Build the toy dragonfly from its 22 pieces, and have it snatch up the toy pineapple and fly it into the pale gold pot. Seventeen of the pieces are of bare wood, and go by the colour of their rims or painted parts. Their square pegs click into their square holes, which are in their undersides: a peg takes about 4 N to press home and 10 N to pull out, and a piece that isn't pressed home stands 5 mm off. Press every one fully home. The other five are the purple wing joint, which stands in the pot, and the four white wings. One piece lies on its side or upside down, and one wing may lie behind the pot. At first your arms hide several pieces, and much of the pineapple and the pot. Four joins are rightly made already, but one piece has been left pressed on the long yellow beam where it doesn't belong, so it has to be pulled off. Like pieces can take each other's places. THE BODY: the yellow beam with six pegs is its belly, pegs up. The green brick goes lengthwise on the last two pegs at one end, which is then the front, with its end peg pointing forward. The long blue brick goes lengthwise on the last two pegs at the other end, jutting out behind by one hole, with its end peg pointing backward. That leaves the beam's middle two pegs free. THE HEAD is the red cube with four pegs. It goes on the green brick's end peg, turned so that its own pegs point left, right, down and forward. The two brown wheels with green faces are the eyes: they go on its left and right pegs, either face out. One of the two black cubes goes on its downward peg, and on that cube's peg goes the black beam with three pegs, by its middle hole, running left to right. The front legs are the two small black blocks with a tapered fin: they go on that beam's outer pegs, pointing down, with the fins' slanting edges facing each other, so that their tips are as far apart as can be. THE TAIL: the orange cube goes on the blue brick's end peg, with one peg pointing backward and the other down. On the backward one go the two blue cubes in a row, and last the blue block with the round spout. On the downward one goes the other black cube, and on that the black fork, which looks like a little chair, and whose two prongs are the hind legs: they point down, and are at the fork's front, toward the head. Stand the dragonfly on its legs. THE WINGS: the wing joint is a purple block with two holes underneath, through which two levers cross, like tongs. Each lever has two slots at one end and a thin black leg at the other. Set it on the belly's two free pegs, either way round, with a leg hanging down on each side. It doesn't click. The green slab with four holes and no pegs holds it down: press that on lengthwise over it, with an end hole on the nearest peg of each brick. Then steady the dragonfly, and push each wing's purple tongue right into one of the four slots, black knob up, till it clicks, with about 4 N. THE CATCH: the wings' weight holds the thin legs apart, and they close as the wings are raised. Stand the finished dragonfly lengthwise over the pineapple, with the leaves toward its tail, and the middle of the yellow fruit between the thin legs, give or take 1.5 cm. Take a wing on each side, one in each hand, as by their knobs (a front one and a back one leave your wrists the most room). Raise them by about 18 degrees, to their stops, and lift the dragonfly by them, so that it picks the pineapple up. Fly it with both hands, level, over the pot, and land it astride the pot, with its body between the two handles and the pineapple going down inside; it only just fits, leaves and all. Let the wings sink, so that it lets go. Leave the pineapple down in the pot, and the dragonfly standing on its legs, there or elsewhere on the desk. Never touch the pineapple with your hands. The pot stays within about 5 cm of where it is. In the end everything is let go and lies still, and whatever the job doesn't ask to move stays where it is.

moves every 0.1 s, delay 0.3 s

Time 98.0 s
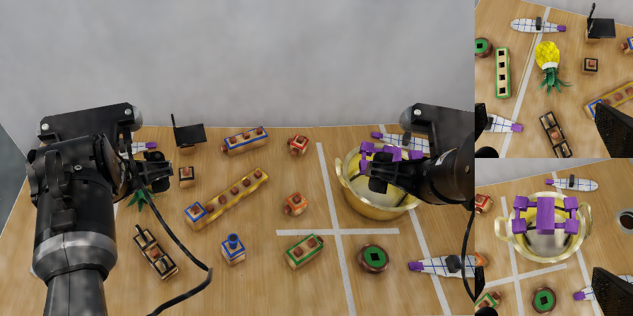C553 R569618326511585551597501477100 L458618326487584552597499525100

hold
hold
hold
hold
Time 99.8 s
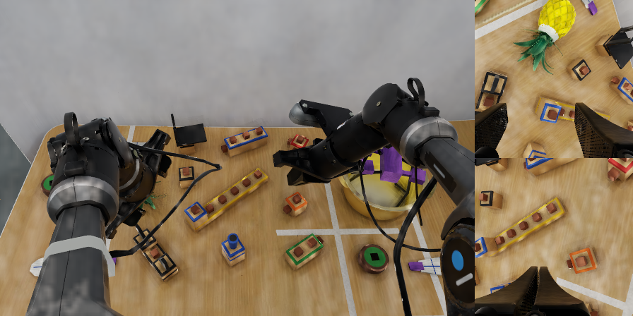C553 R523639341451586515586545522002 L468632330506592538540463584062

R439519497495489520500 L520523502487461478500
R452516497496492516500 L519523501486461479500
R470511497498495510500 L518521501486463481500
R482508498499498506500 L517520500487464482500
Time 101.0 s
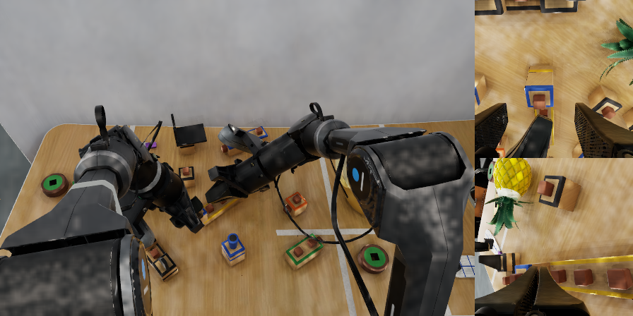C553 R489655341423563489557575533002 L480648333525594522437499578062

R498500498 L503502498
L502501499
hold
hold
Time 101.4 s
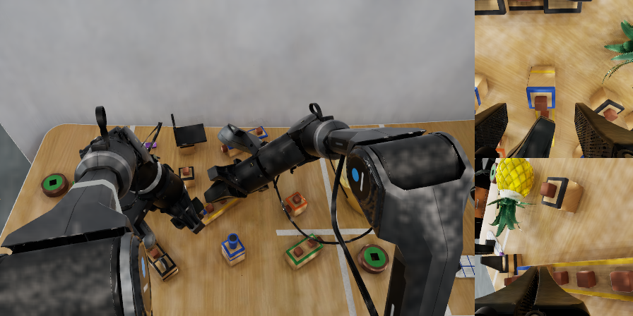C553 R488655341422562490556576533002 L480648332526594521436500577062

hold
L502506501500500500493
L503511502501500500493
L505518504
L506523506
L505522506
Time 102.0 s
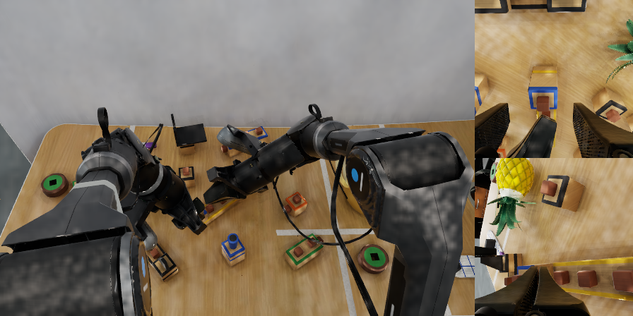C553 R488655341422562490556576533002 L481649332526594521436501577057

L505520506
L503515505
L503511504
L501506502
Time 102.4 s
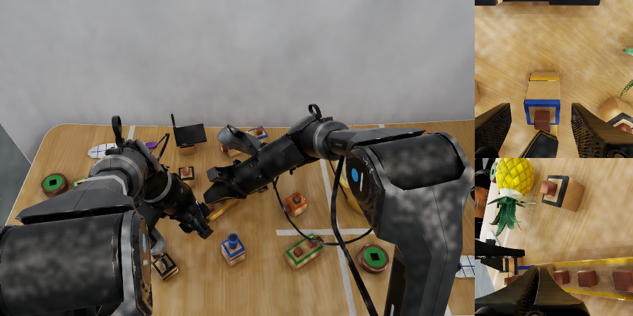C553 R488655341422562490556576533002 L483656334526594522435501576055

L501503501
hold
hold
hold
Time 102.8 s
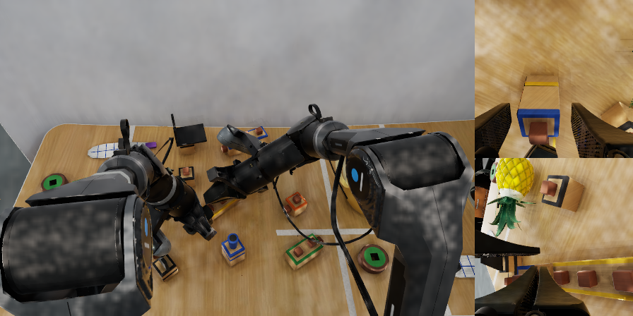C553 R488655341422562490556576533002 L484660335526594522435500576055

hold
L500501500500501500463
L500501500500501500463
L500500500500500500477
L499500500500500500488
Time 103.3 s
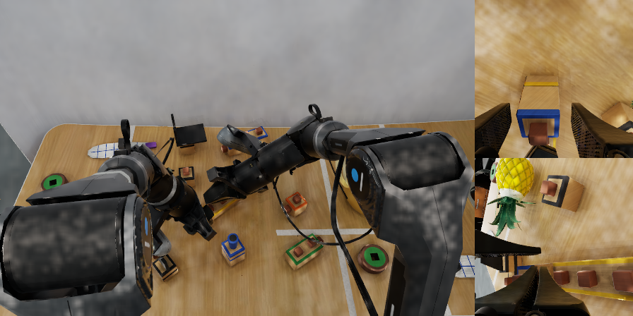C553 R488655341422562490556576533002 L484660335526594522436500577048

L499500500500500500488
L499500500500500500488
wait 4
R500505500
R500511500
R500514500
R500516500
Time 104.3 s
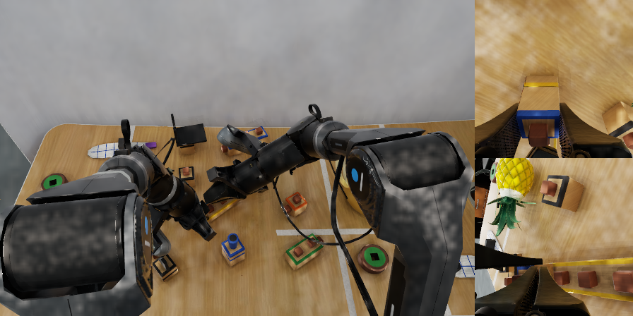C553 R488655341422562490556576533002 L484660335526594522436500577031

R503521498498500497500
R506525497498500495500
R510532495497501493500 L500498502501500500490
R513539493496500490500 L501496503
